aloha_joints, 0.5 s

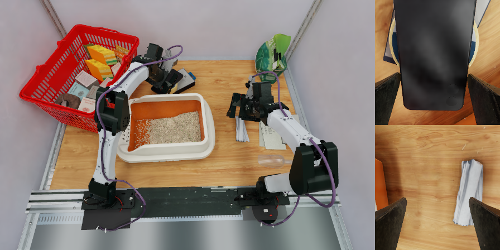R joints 7 77 50 -24 -9 16, 325 -226 105, 59 24 -77, 1 -96 -29, 88. L joints -20 135 119 -46 9 17, 510 108 67, 39 -31 -87, -62 -78 0, 88. Camera -182 22 934, 48 -3 -87, -3 -100 2
[-0.348, 2.350, 2.084, -0.798, 0.155, 0.295, 1.00, 0.130, 1.348, 0.875, -0.416, -0.162, 0.272, 1.00]

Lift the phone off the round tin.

[-0.348, 2.350, 2.085, -0.799, 0.155, 0.295, 0.42, 0.130, 1.346, 0.875, -0.417, -0.162, 0.272, 1.00]
